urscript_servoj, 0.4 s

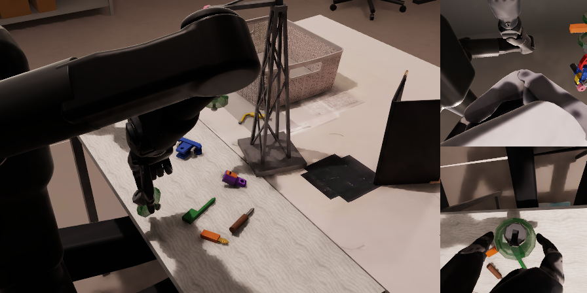R joints -101 -45 131 -41 -10 20 0, 243 -112 75, -3 -22 -97, 7 97 -23, 60, tips 6 82 173, 7 159 179, -12 101 122, -23 102 121, -37 101 123. L joints 0 42 -14 -23 -42 -4 -14, 309 159 192, -17 -87 47, 98 -10 16, 23, tips 29 110 162, 31 158 167, 30 111 106, 50 114 101, 65 118 97. Camera 47 -779 683, 39 72 -58, 88 -48 -1
servoj([-1.7708, -0.7843, 2.2840, -0.7075, -0.1680, 0.3533, -0.0064]) # right
rq_move(90) # right
set_thumb([0.006, 0.082, 0.173]) # right
set_index([0.007, 0.159, 0.179]) # right
set_middle([-0.012, 0.101, 0.122]) # right
set_ring([-0.023, 0.102, 0.121]) # right
set_little([-0.037, 0.101, 0.123]) # right
servoj([-0.0062, 0.7315, -0.2406, -0.3989, -0.7338, -0.0782, -0.2508]) # left
rq_move(194) # left
set_thumb([0.029, 0.110, 0.162]) # left
set_index([0.031, 0.158, 0.167]) # left
set_middle([0.030, 0.111, 0.106]) # left
set_ring([0.050, 0.114, 0.101]) # left
set_little([0.065, 0.118, 0.097]) # left

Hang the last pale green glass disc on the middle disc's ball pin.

servoj([-1.5331, -0.8141, 2.0041, -0.6667, -0.5277, 0.4526, 0.3547]) # right
rq_move(132) # right
servoj([0.0000, 0.7273, -0.2421, -0.3976, -0.7254, -0.0833, -0.2494]) # left
rq_move(177) # left
set_thumb([0.029, 0.111, 0.162]) # left
set_index([0.031, 0.157, 0.167]) # left
